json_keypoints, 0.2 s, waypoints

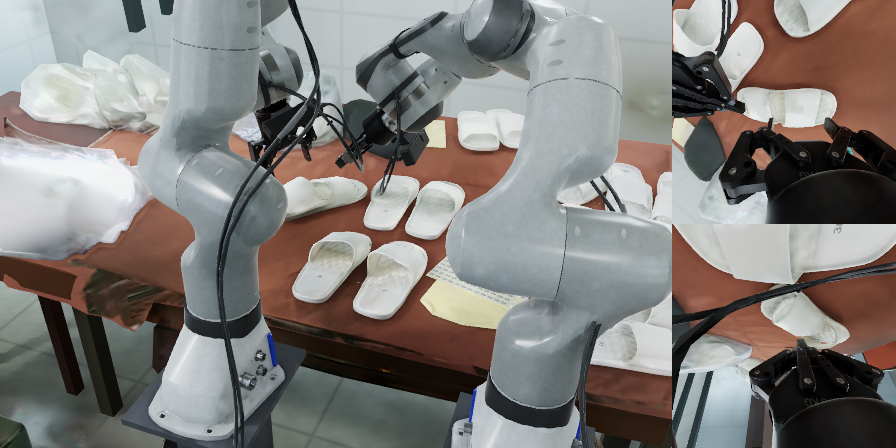R 590 266 100, 0 68 -74, -100 0 0, 0. L 501 351 107, 19 -14 -97, -78 58 -24, 88. Camera -693 -231 792, 79 31 -53, 37 -93 -1
{"right": {"points": [589.9, 184.7, 188.2, 599.9, 265.8, 99.7, 579.4, 265.8, 99.7]}, "left": {"points": [477.4, 367.4, 223.9, 458.6, 381.5, 94.5, 542.6, 319.5, 120.3]}}

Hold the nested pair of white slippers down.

{"right": {"points": [592.9, 190.4, 184.6, 602.6, 271.2, 95.8, 582.5, 271.2, 95.8]}, "left": {"points": [471.4, 372.8, 222.9, 453.7, 386.5, 93.3, 536.4, 323.1, 119.9]}}
